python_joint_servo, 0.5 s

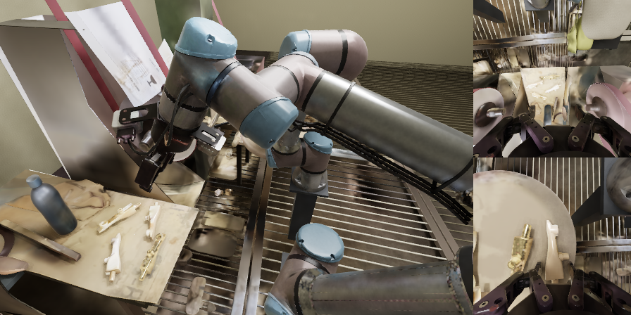R joints 19 -105 152 -136 -90 -72, 210 -431 26, 0 0 -100, -2 100 0, 62. L joints 71 -126 111 -102 -81 -14, 376 290 416, 47 1 -88, 2 100 2, 88. Camera 112 627 768, 20 -76 -62, -97 -24 -1
right.servo_j([0.327, -1.837, 2.645, -2.371, -1.575, -1.252])
right.gripper.move(0.062)
left.servo_j([1.240, -2.196, 1.946, -1.772, -1.407, -0.250])
left.gripper.move(0.088)

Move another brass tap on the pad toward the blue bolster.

right.servo_j([0.327, -1.828, 2.650, -2.387, -1.575, -1.252])
right.gripper.move(0.007)
